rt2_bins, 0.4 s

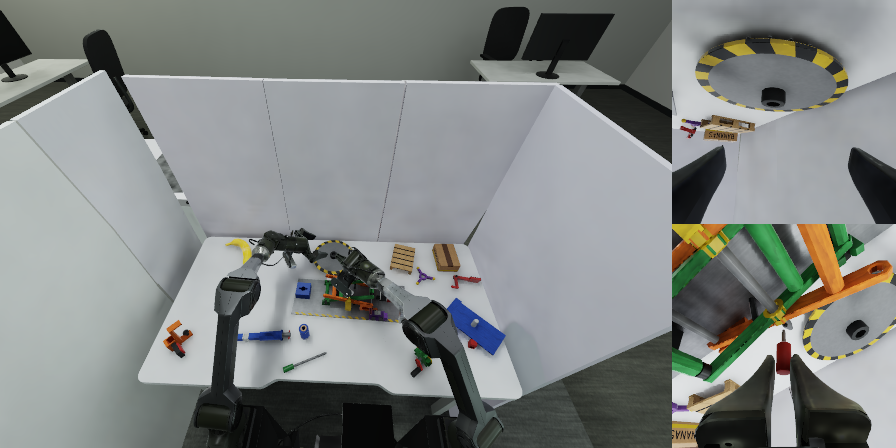R 457 -15 101, 46 -3 -89, 52 82 24, 12. L 572 128 97, 41 -71 -57, 86 51 -3, 99. Camera -95 19 944, 68 4 -73, 5 -100 0

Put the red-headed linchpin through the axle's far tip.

0 128 128 128 128 127 128 255 128 128 128 128 128 128 0
